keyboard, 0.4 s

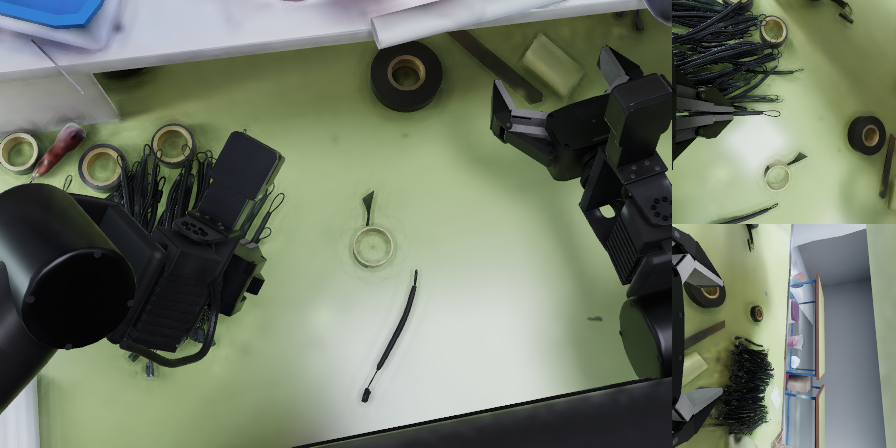R 205 771 343, -31 28 91, 95 2 32, 107. L -95 838 162, 17 94 30, 87 0 -49, 3. Camera 905, 0 97 23, 100 0 0

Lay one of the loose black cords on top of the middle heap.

L> a46 r3 w8 q4 x3
